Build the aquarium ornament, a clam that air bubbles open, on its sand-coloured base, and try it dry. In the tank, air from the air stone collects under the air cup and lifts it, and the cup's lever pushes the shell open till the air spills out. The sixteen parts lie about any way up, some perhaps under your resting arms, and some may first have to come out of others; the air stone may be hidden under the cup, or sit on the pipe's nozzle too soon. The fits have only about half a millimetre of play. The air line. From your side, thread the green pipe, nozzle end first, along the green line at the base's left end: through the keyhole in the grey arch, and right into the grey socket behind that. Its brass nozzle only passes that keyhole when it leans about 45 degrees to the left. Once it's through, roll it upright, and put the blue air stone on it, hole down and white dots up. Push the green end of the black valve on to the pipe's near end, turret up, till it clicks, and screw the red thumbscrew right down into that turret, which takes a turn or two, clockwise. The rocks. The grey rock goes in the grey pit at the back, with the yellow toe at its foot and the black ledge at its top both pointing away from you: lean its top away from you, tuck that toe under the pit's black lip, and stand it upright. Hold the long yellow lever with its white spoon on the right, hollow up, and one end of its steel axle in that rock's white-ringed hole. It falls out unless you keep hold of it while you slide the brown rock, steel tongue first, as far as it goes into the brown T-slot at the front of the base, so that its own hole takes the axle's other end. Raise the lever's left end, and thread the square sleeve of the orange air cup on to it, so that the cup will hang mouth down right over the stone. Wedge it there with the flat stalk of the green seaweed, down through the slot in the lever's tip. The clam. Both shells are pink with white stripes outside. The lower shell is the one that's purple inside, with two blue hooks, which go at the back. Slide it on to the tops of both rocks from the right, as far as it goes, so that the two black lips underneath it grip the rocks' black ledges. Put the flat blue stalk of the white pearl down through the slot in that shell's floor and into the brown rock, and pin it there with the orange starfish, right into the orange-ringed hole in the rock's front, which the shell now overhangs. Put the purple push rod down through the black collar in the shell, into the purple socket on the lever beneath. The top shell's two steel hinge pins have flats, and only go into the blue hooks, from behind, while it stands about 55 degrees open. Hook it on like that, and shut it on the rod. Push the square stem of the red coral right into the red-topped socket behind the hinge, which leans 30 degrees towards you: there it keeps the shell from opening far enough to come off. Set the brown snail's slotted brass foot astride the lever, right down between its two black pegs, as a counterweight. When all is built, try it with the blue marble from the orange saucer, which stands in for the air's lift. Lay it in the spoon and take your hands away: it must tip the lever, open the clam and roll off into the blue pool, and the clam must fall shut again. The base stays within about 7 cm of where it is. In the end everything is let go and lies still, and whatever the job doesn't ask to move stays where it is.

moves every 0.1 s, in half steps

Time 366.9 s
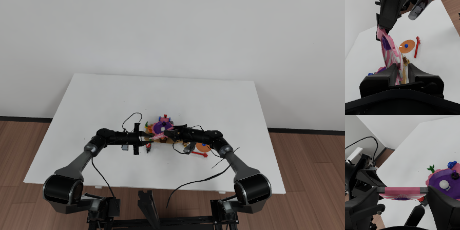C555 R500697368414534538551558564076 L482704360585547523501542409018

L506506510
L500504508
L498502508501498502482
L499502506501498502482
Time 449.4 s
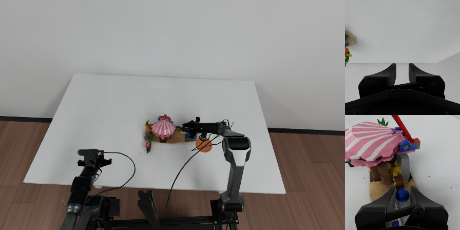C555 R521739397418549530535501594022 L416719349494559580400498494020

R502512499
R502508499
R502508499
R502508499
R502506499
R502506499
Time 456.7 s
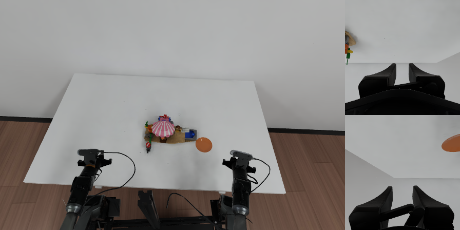C555 R587719343528557577405506530031 L416719349494559580400498494020

done
